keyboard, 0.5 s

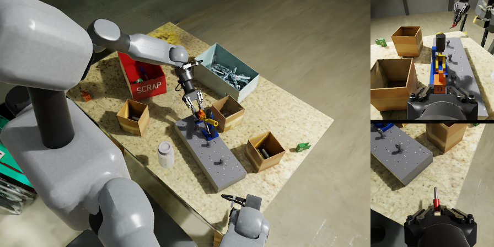R 206 971 340, 13 89 43, 96 0 -30, 15. L 72 956 783, 39 63 -67, -86 0 -50, 27. Camera 1045, 0 79 61, 100 0 0

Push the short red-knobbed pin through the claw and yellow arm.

R> a3 r10 w5 x15 L> x27
